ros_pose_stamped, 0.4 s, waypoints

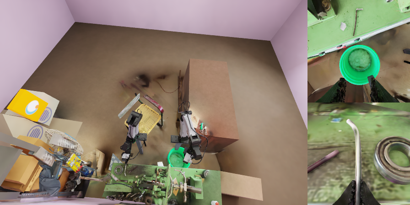R 272 -288 39, 87 -6 -50, -4 -100 4, 7. L 208 249 171, 34 -14 -93, -37 -93 1, 28. Camera 468 -17 1470, -52 -4 -85, -7 100 0
right_pose: {position: {x: 0.2720, y: -0.2880, z: 0.0390}, orientation: {x: 0.865, y: -0.007, z: 0.502, w: 0.029}}
right_gripper: {position: 0.0067}
left_pose: {position: {x: 0.2084, y: 0.2490, z: 0.1714}, orientation: {x: 0.965, y: -0.184, z: 0.181, w: 0.038}}
left_gripper: {position: 0.0282}

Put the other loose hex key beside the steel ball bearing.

right_pose: {position: {x: 0.2774, y: -0.2924, z: 0.0482}, orientation: {x: 0.850, y: -0.011, z: 0.526, w: 0.032}}
right_gripper: {position: 0.0018}
left_pose: {position: {x: 0.2086, y: 0.2490, z: 0.1716}, orientation: {x: 0.965, y: -0.184, z: 0.182, w: 0.038}}
left_gripper: {position: 0.0287}
